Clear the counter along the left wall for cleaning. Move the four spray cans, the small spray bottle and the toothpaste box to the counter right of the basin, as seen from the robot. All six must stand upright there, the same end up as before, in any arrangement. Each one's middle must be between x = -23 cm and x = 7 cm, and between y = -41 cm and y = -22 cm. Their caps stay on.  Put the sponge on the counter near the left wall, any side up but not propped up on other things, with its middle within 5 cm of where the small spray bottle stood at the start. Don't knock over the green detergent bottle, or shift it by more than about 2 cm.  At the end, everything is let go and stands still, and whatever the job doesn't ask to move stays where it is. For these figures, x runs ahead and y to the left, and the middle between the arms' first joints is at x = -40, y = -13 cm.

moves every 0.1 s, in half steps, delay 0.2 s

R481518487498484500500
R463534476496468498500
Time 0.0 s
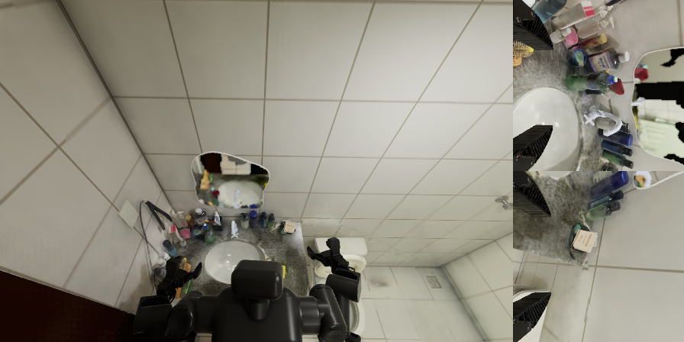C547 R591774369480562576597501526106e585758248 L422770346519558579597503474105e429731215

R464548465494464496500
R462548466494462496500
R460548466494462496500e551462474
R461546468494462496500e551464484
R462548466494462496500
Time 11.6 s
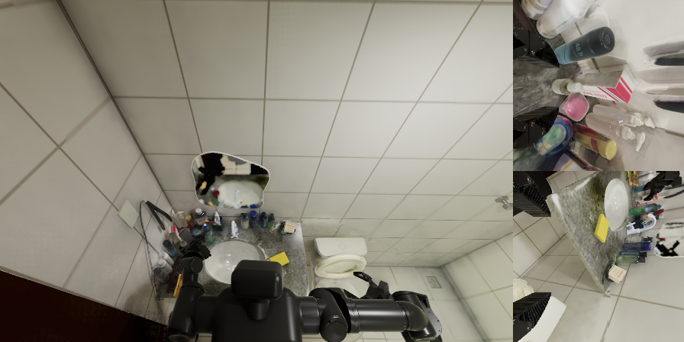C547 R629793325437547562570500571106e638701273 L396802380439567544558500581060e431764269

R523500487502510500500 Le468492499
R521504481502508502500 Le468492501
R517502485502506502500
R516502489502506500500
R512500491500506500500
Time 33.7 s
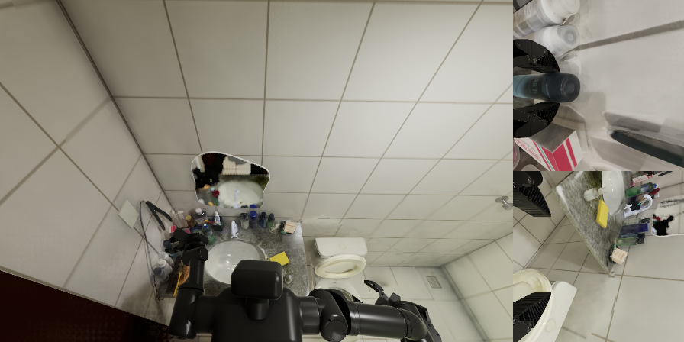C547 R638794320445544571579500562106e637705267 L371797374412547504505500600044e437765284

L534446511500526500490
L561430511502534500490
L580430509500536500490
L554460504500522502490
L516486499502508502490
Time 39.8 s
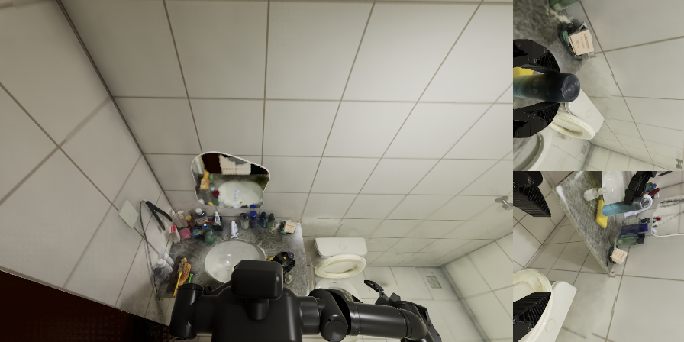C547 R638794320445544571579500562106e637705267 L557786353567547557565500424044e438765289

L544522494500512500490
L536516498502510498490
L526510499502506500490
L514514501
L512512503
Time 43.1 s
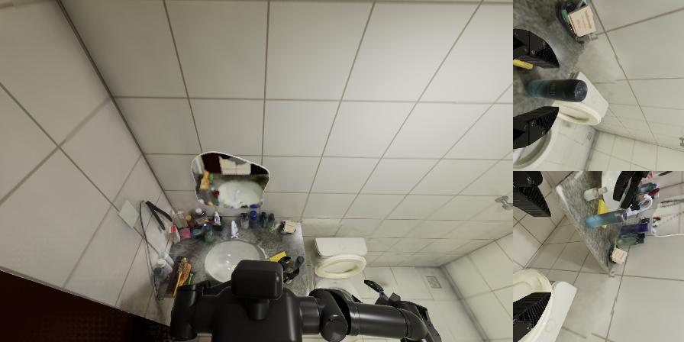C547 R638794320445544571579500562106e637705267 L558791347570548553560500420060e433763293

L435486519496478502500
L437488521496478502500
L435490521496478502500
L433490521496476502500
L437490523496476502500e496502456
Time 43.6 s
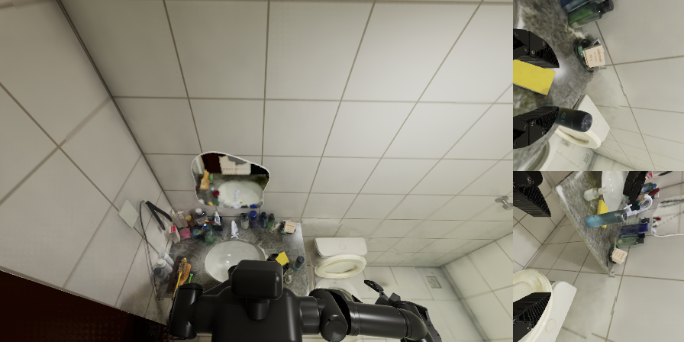C547 R638794320445544571579500562106e637705267 L540787352557551564575500434060e427763284

L439490521496478502500e500502454
L433490521496476502500
L435490521496476500500
L435490519498476500500
L431490519498474502500
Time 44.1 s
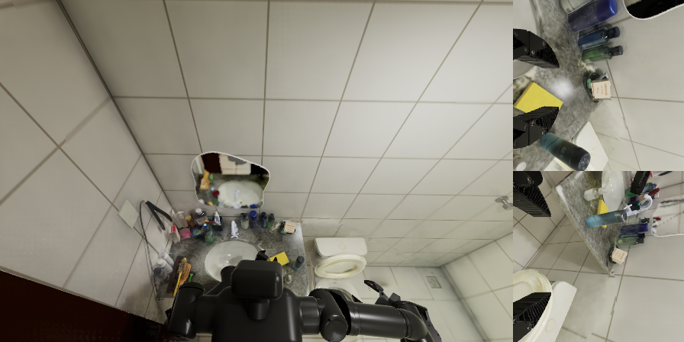C547 R638794320445544571579500562106e637705267 L523785358541555573588499452060e426763275

L437490517496476500500
L437490517498476500500
L431490515498474500500
L436490513498476498500e512498459
L434488511500474498500e512498459
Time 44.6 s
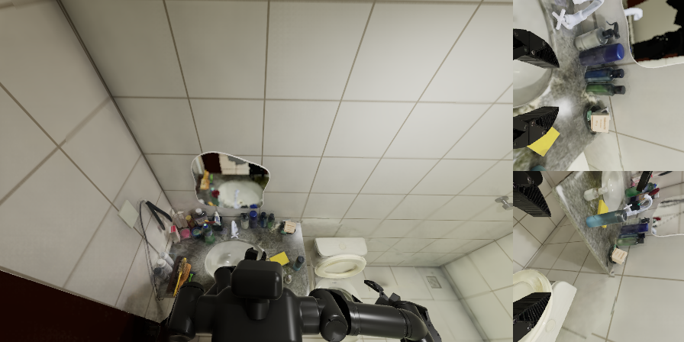C547 R638794320445544571579500562106e637705267 L505783362522557579596500473060e426762267

L428490509498474500500
L434490509498476500500
L432488509500476500500
L430490505502474500500
L432490505502474500500
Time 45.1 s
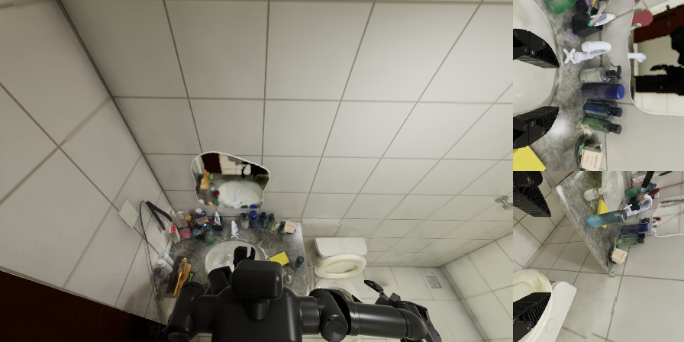C547 R638794320445544571579500562106e637705267 L490780365506557582600500493060e427762260

L434494503500476498500
L430492505500476498500
L432494503502476500500
L432492503502476500500
L428496503502476500500
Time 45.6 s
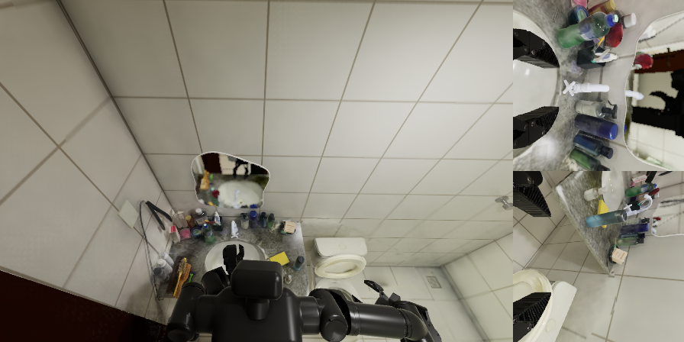C547 R638794320445544571579500562106e637705267 L472778366488556582599499515060e428760254

L432494505502476500500e498496490
L430496503500476502500
L428496507502476502500
L432498507502476500500
L432500509502476502500
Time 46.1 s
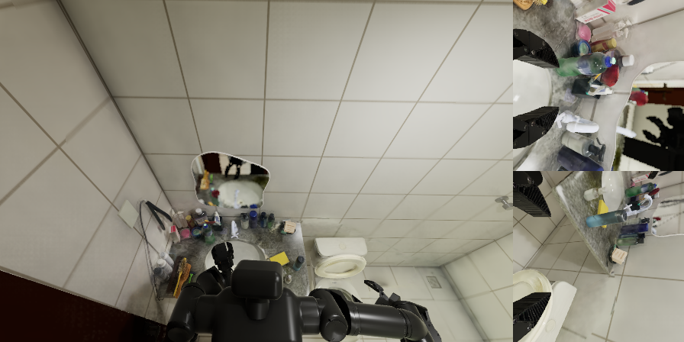C547 R638794320445544571579500562106e637705267 L453777367468555578592499538060e429759250

L428498511502474502500
L430496511502476502500
L433494515502476500500
L429496519502474500500
L433494521504476502500
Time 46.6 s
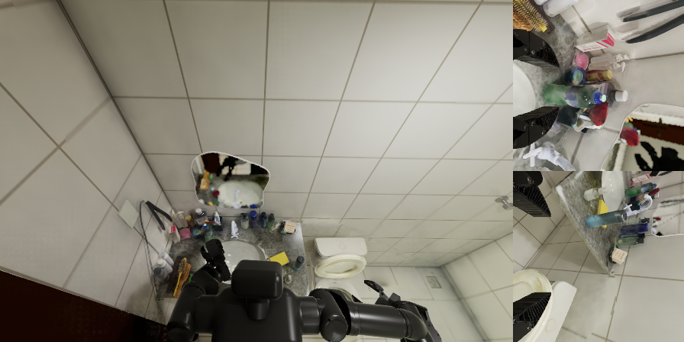C547 R638794320445544571579500562106e637705267 L435777369452553569582500557060e432761252

L435494523504476502500
L433494525502474502500
L435494527502476502500
L437494529502476502500
L435496531502474502500
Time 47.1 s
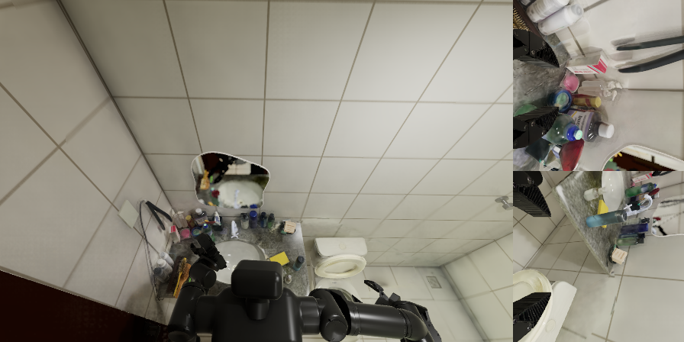C547 R638794320445544571579500562106e637705267 L418776375437551558567500574060e436764261

L439494531504476502500
L439496533502476502500e499504558
L439498533502476500500e497502562
L443496532502480500500
L463496520502488502500
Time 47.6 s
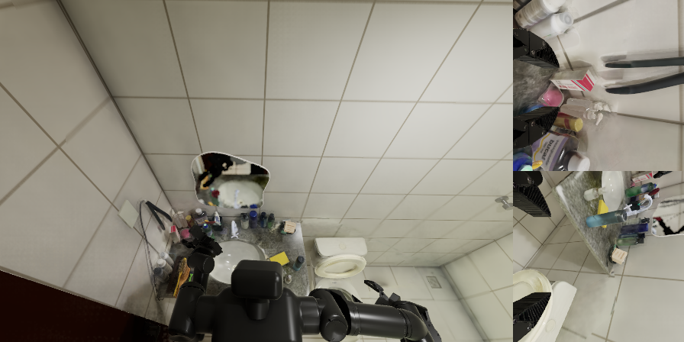C547 R638794320445544571579500562106e637705267 L403776382425549543550500587060e438766274

L473500515502492502500
L473506515500492500500
L471502515500492500500
L477500513500494500500
L480502511500494500500
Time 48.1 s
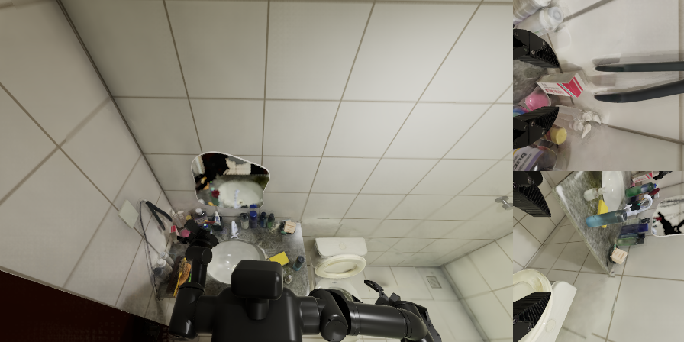C547 R638794320445544571579500562106e637705267 L394776387421549537542500591060e438766282

L482500509
L486500507
L488500507502496500500
L488500507
L490500506
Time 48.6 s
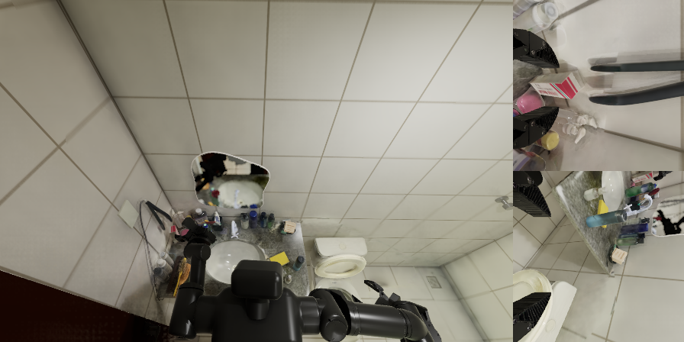C547 R638794320445544571579500562106e637705267 L391777388420549534539500592060e438766285

L490500504500498500500
L494498504
L496498502
hold
hold
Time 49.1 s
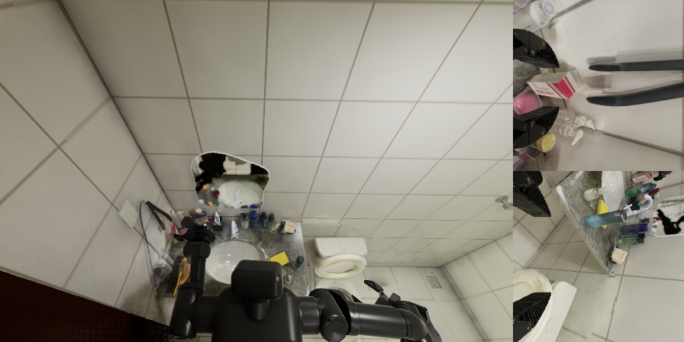C547 R638794320445544571579500562106e637705267 L389777389419549533538500593060e437765287

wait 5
L474514509500498500511
L455528516500496502511
L448530512498494502509
L466522509
L472516509
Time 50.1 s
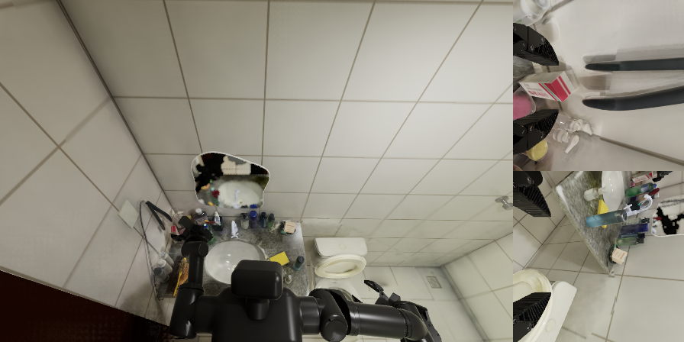C547 R638794320445544571579500562106e637705267 L382782392418548531535500594070e436765288

L476516509
L476514507
L482510507e478494503
L486508505e478494503
L490506504
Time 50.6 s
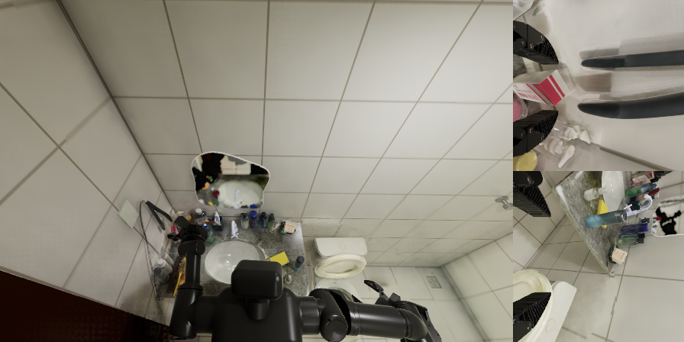C547 R638794320445544571579500562106e637705267 L376785394418548530535500594071e433764290

L494508506
L492506504
L492506504
L492504504
L494504502
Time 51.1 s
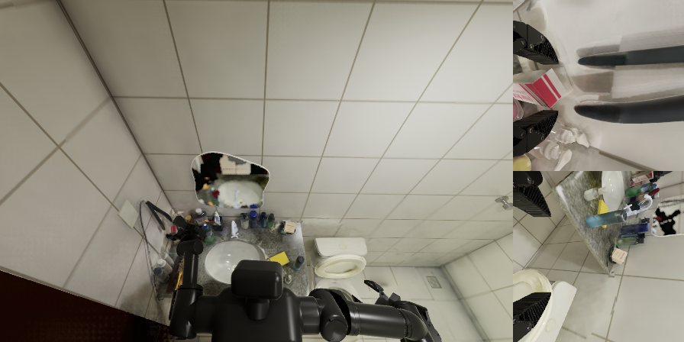C547 R638794320445544571579500562106e637705267 L373787395418548530535500594071e430763291

hold
hold
hold
hold
L502500500500500500460
L500500500500500500460
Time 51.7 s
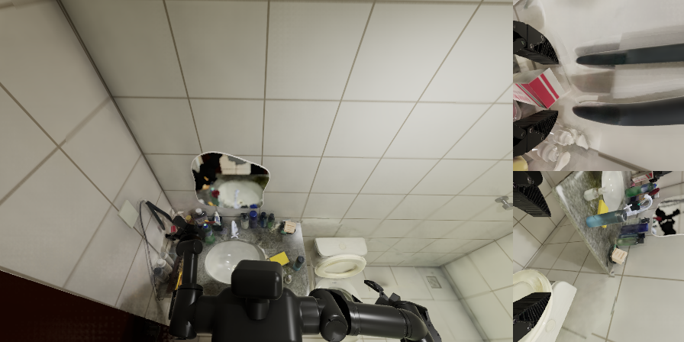C547 R638794320445544571579500562106e637705267 L372787395418548530535500594071e430763291

L500500500500500500460
L502502500500500500460
L502502500500500500460
L502502500500500500460
L509474476500494500490
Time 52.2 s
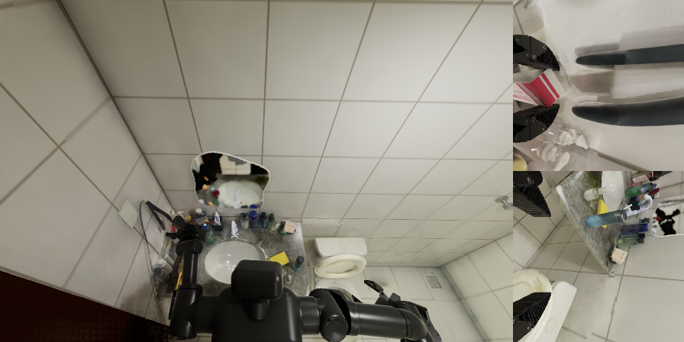C547 R638794320445544571579500562106e637705267 L372787395418548530535500594051e430763290

L514448451500490500490
L524454461502498500490
L529478475502506500490
L529492481500508500490
L521492485500506500490
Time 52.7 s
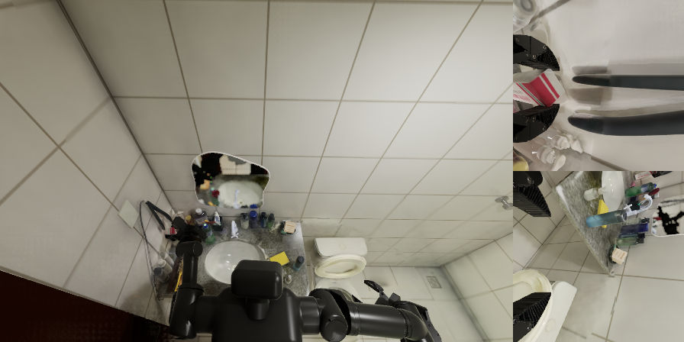C547 R638794320445544571579500562106e637705267 L376780388417548528532500595051e431764287

L518494489
L516494491502504500490
L514494493
L510496494500504500490
L510496496
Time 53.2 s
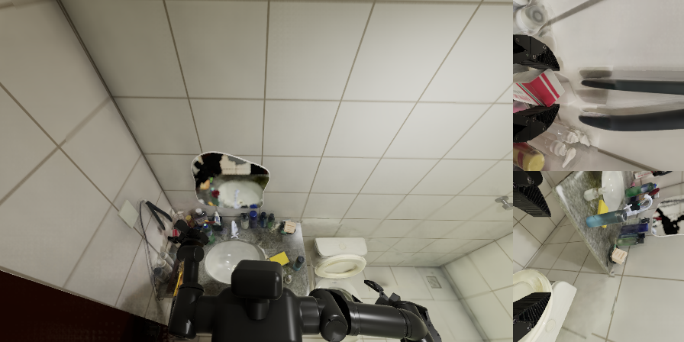C547 R638794320445544571579500562106e637705267 L381779385419548532537499593051e431765282

L510494494
L510494494500502502490
L508498496
hold
hold
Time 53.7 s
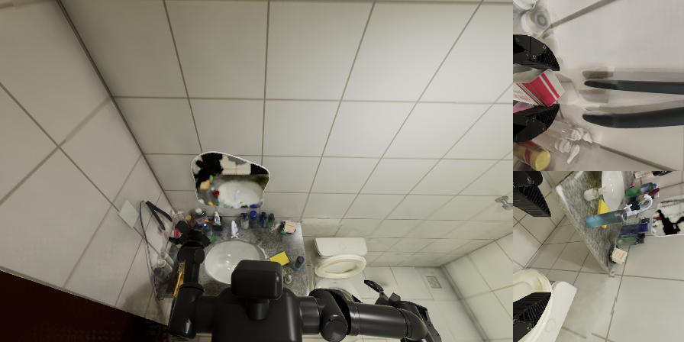C547 R638794320445544571579500562106e637705267 L383778384419548534538500592051e432765280

L500496500
L500496500
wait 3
L530496495500512500490
L560494487500524500490
L569496485500526498490
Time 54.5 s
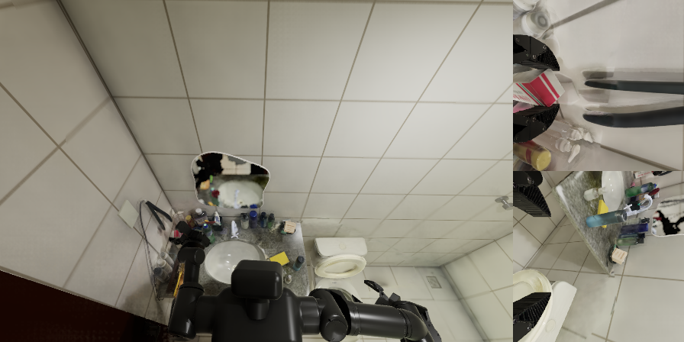C547 R638794320445544571579500562106e637705267 L386777383420548537541500591051e431765277

L567496485500524500490
L569494485500526500490
L569496485498526500490
L568496487498524500490
L572496487500524500490e500494464
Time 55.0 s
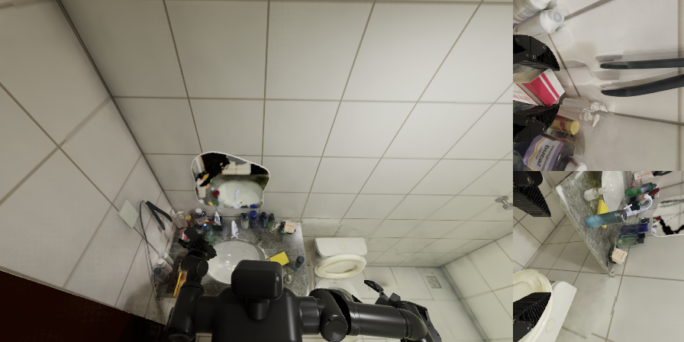C547 R638794320445544571579500562106e637705267 L404776380431548554562500579051e430763266

L572496487500524500490e500494464
L572498487500524498490
L572498491500524500490
L570498491498524500490
L572500491498524500490
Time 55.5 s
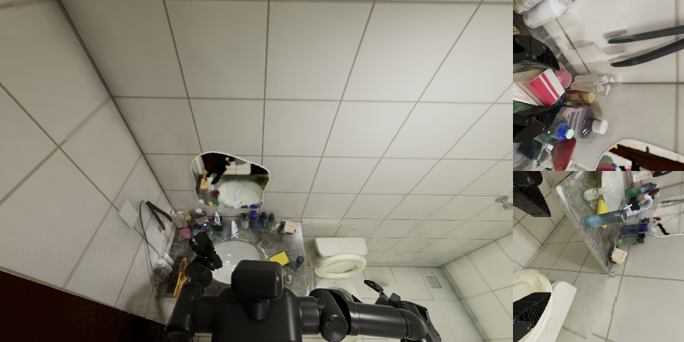C547 R638794320445544571579500562106e637705267 L420775378443548567576499565051e428762258

L572498493500522500490
L572500493500522500490
L572498495500524500490
L572500495500524500490
L570500495500522500490
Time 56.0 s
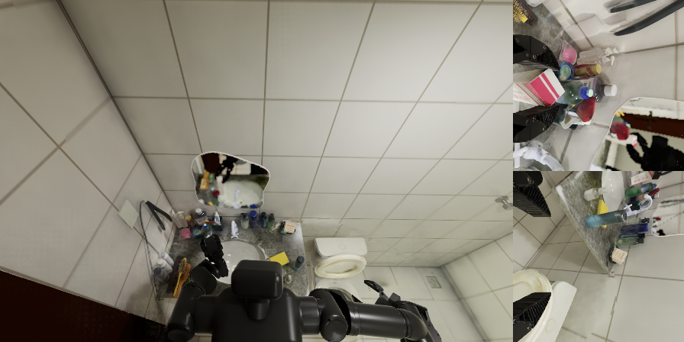C547 R638794320445544571579500562106e637705267 L439774376458548577588500548051e426760255

L572502497500520500490e506504504
L574498499500522500490e508506510
L574498501500522498490
L570498503500520498490
L572500503500520500490
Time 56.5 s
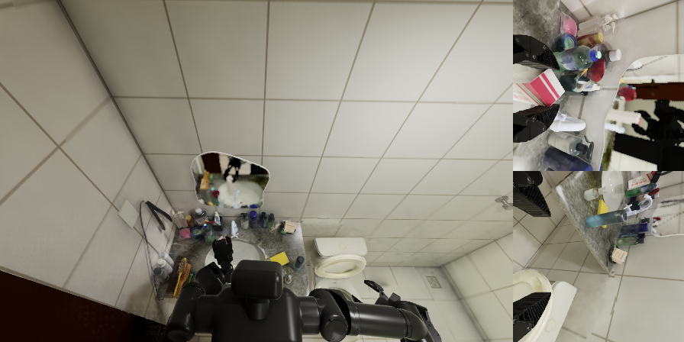C547 R638794320445544571579500562106e637705267 L457775375475548584596500529051e425760256

L572500505500520500490
L572500507500522500490
L572500509500522500490
L570500507500520500490
L572500509502520498490
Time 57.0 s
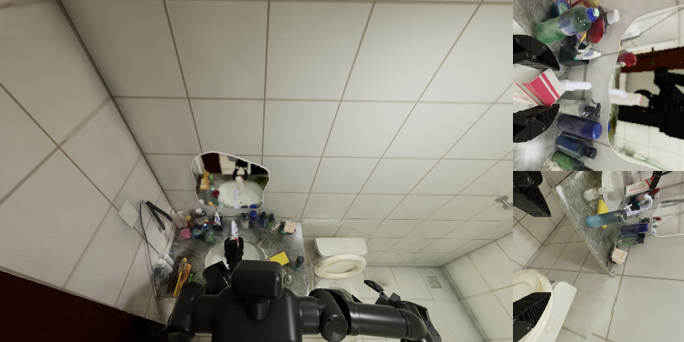C547 R638794320445544571579500562106e637705267 L478775376493549587600500508051e427762263

L573500511502520500490
L571502511500518500490
L573500511500520500490
L573500511500520500490
L571498511500520500490
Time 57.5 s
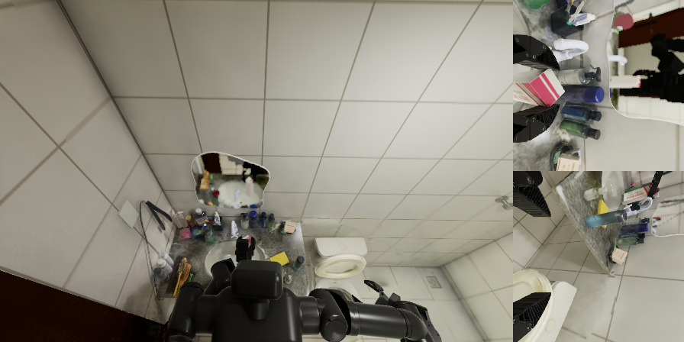C547 R638794320445544571579500562106e637705267 L494775377507549587600500492051e430764270

L571498511500520500490
L571498513500518500490
L571500511500518498490
L573500511502520498490e512498550
L573500511502520500490e512496554
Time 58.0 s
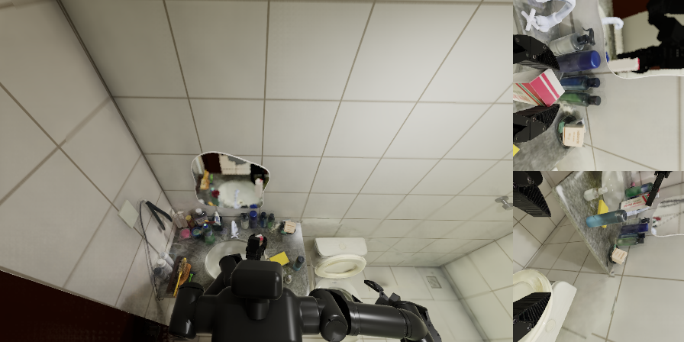C547 R638794320445544571579500562106e637705267 L513776380522549584597500474051e435765280

L571498511500520502490
L570498509500518500490
L573498511502518500490
L571500511500518500490e516488555
L571500511500520500490e516486557
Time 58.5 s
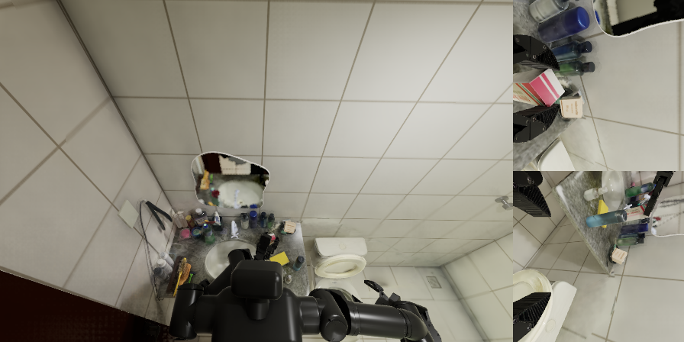C547 R638794320445544571579500562106e637705267 L531776381537549579591500458051e440765292

L571498515502520500490
L571500511502518500490
L569502511502516500490
L571504511500518500490e522478555
L569504513500518500490e521474559
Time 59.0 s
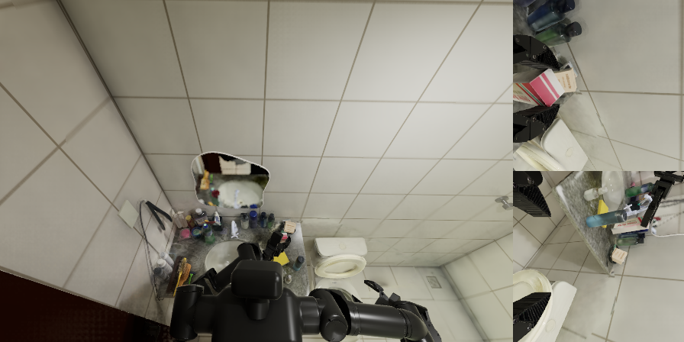C547 R638794320445544571579500562106e637705267 L551778383552549570581500441051e446761305

L563508517502516502490
L557514514502514500490
L547514512500510500490
L534512511500508502490
L526504507502506500490e503480532
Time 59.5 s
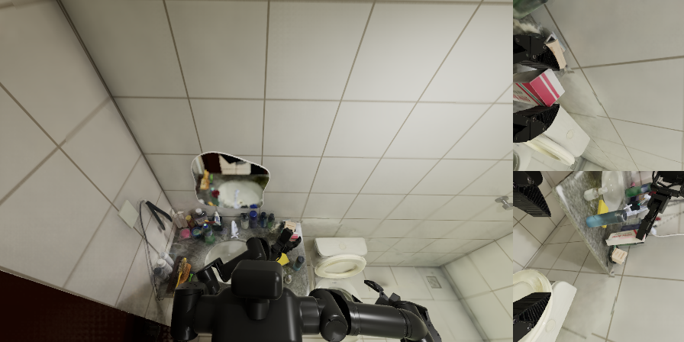C547 R638794320445544571579500562106e637705267 L567781386561549562572499430051e452756315

L514508509e495482528
L505516512
L502518508
L502512506
L504508506
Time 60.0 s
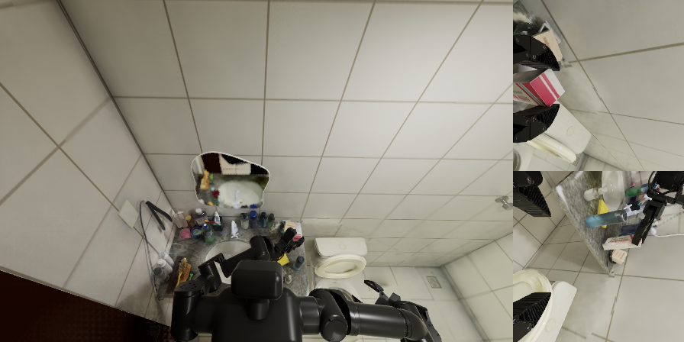C547 R638794320445544571579500562106e637705267 L571784387563549561570500428051e453754319

L506508504e497488518
L506508504e495486520
L500508508
L500506506
L500502504
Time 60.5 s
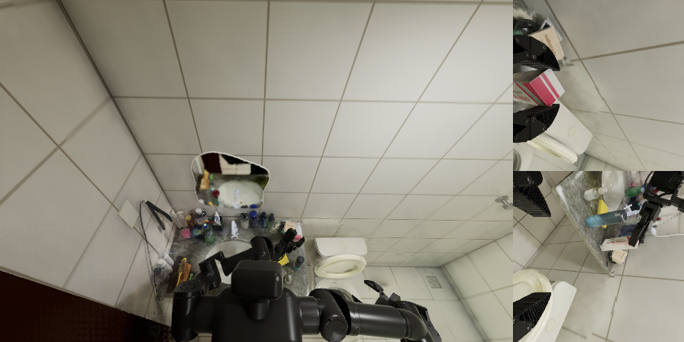C547 R638794320445544571579500562106e637705267 L572787387563549561570500428051e453752321

L500498504
L500498504
L500498504
hold
hold
hold
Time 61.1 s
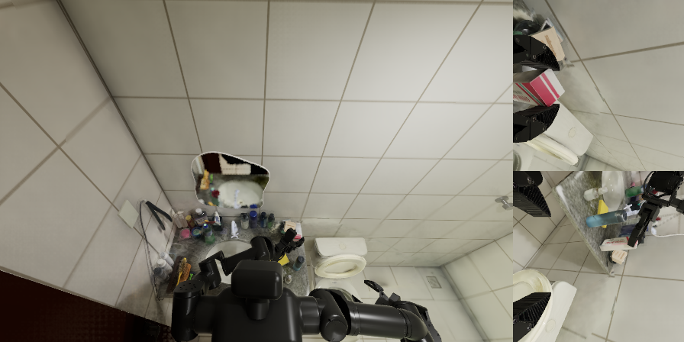C547 R638794320445544571579500562106e637705267 L572787388563549561570500428051e453752321

L502498500500500500521
L500498500500500500521
L500500500500500500518
L498502500498500500507
hold
hold
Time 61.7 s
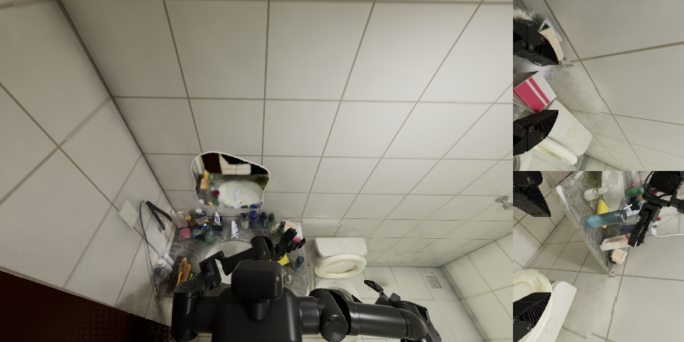C547 R638794320445544571579500562106e637705267 L572787388563549561570500428070e453752321

hold
hold
L481486481
L462472464
L458464456
L454488456496504502500
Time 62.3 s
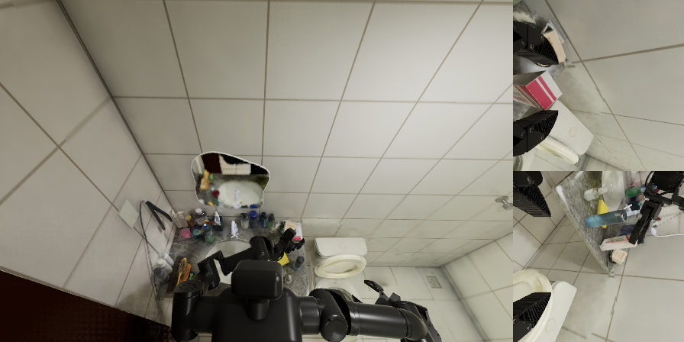C547 R638794320445544571579500562106e637705267 L569785386562549561570500428071e450752321

L448512458492508508500
L446522466492506510500
L453524468492508508500
L450534466488510511500e456488502
L449538470489508513500
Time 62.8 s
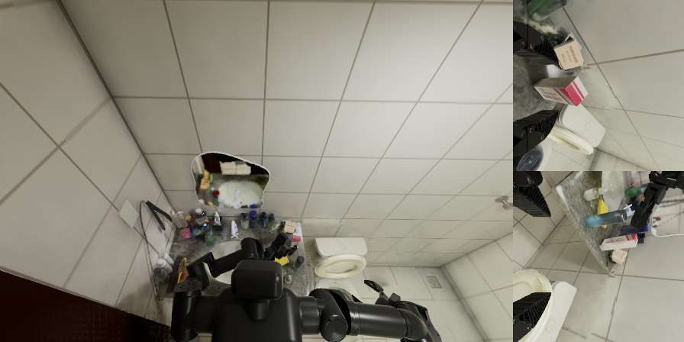C547 R638794320445544571579500562106e637705267 L556785376562555555566500425071e438753319

L451530470493508512500
L450530462491510512500
L450528462491510512500
L448524464493508512500
L450520462492508510500
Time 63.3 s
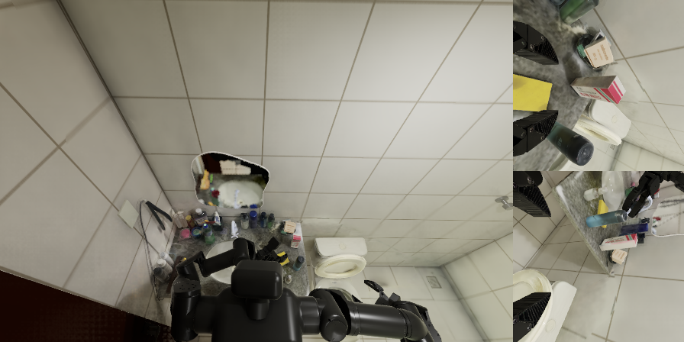C547 R638794320445544571579500562106e637705267 L543795366560567544560499420071e428750318

L456518466494508510500
L471512477496506506500
L481514481496504504500e491504488
L481520483496504506500e495506488
L485520483496502504500
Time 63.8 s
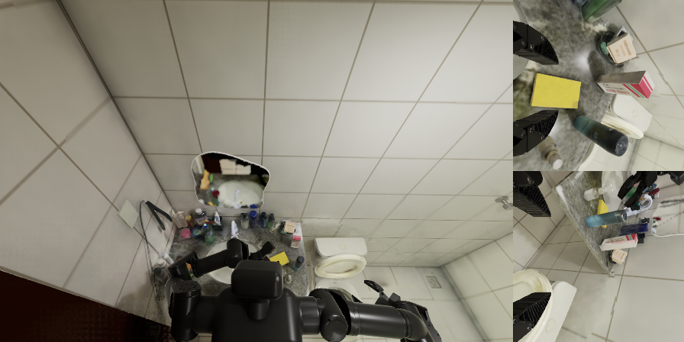C547 R638794320445544571579500562106e637705267 L532799359556574536554500416071e420748317

L487514487498502504500
L489512486
L491510488498502502500
L494510490496502502500
L496510490
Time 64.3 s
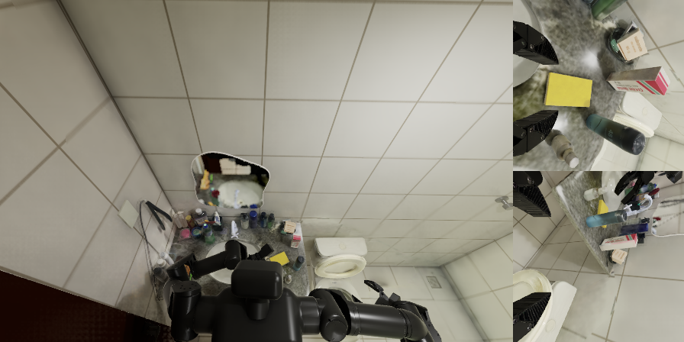C547 R638794320445544571579500562106e637705267 L529803356554577534553500415071e419748315

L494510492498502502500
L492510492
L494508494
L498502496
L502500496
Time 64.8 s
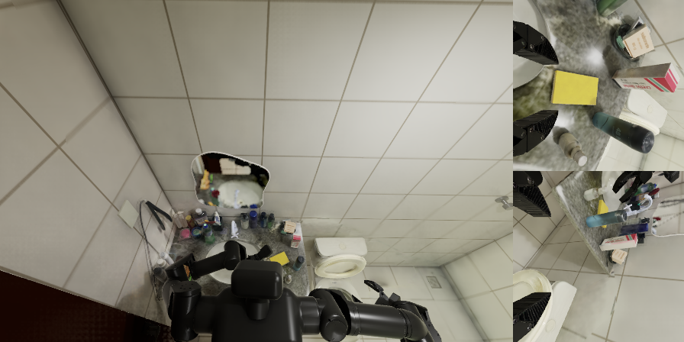C547 R638794320445544571579500562106e637705267 L527805354553578532551500414071e418748315

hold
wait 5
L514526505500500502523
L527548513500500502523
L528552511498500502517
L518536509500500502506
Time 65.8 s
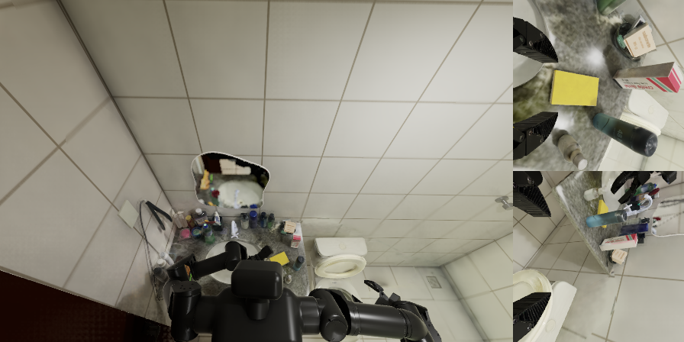C547 R638794320445544571579500562106e637705267 L529809355553578532551500414081e419749315

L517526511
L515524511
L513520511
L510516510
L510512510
